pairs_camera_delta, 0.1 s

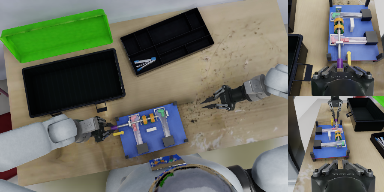R 218 34 1232, -73 27 63, -19 -96 20, 13. L -118 125 1298, 49 4 87, 26 95 -19, 16. Camera 1343, 0 -20 -98

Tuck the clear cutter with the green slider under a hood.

R: position x=+0 y=+0 z=+0 rotation rx=+0.0 ry=+0.1 rz=+0.0 grip=-1 | L: position x=+5 y=-3 z=+0 rotation rx=+0.1 ry=+0.1 rz=+0.0 grip=-16
